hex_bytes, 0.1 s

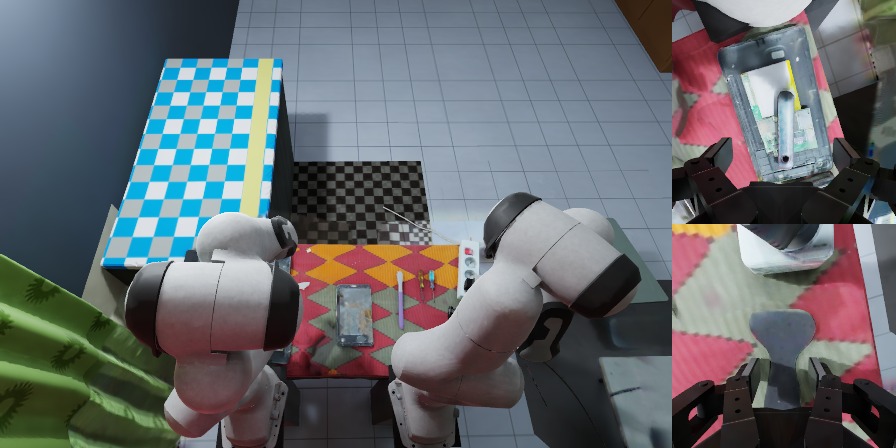R 393 1137 296, 0 100 0, 96 0 -27, 42. L -168 1060 295, 0 100 0, -93 1 36, 85. Camera 1156, 1 87 49, 100 -1 0

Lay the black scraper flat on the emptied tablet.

7FE7F47F3800800800DDE800800800800800800009
